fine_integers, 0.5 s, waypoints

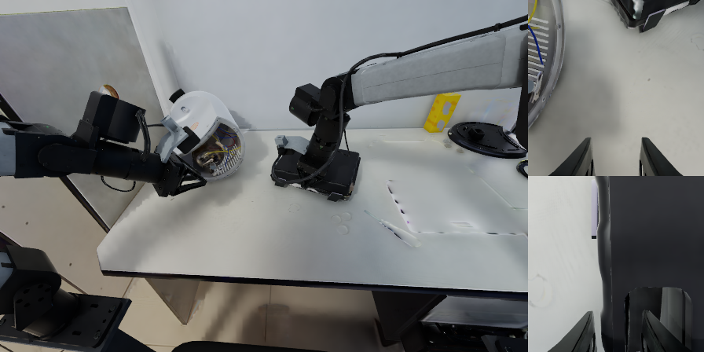R 339 -38 44, 7 23 -97, 94 -33 -1, 30. L 258 212 112, 52 -55 -66, -72 -69 1, 30. Camera -86 6 413, 76 12 -64, 11 -99 -6
33862,-3843,4352,-24289,-17248,-2855,2958,25826,21162,11217,23874,-10124,10765,3007

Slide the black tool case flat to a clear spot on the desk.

33849,-3860,4247,-24314,-17216,-2840,0,25808,21172,11194,23886,-10126,10741,2992
